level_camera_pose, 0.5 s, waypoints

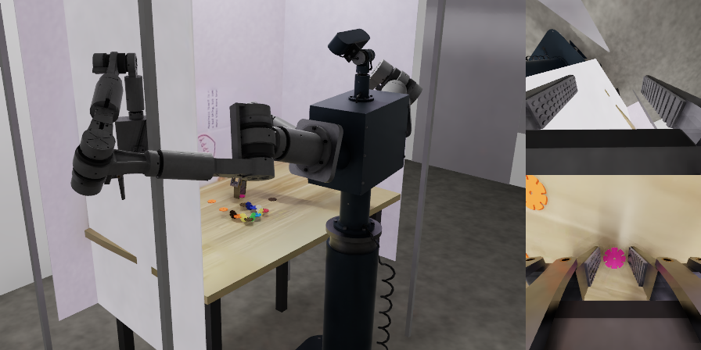R -89 825 2060, -8 100 4, 43 0 90, 39. L -294 529 1296, 0 100 1, -97 0 -22, 81. Camera 840, 0 34 94, 100 0 0
R478706765492600504543500590039 L427632574500600501403500478081

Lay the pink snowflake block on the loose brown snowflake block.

R478706765492600504543500590028
